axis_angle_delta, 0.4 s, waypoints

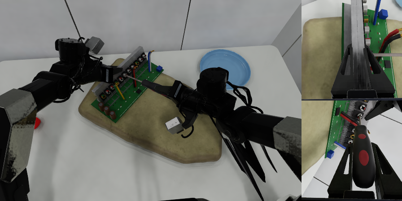R 368 -46 142, 57 73 -38, -1 46 89, 26. L 485 85 106, 49 -70 -52, -62 -70 35, 16. Camera 62 6 646, 48 -4 -88, -7 -100 0

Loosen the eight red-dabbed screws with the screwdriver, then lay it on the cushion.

right position: 0.0 -0.5 0.5; rotation: -0.62 -0.71 0.34 40.1; gripper: 0.0
left position: -0.3 -0.3 -0.3; rotation: 0.28 0.72 -0.63 1.8; gripper: 0.0
